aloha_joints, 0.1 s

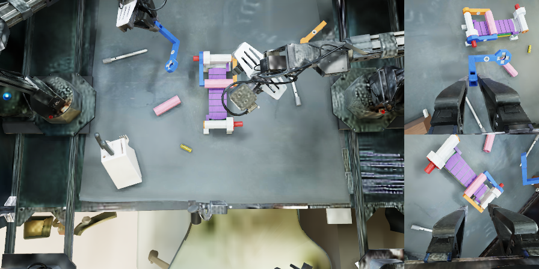R joints 3 -8 17 -10 58 -42, 11 -69 205, 12 39 -91, 62 68 38, 34. L joints 50 -10 28 -42 62 73, 179 157 178, -24 -59 -77, -97 17 17, 13. Camera -291 28 1039, 18 1 -98, -1 -100 -1
[0.868, -0.168, 0.491, -0.734, 1.091, 1.270, 0.21, 0.053, -0.141, 0.288, -0.177, 1.013, -0.729, 0.53]

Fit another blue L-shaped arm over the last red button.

[0.798, -0.136, 0.490, -0.860, 1.031, 1.304, 0.00, 0.021, -0.132, 0.240, -0.186, 1.044, -0.851, 0.54]
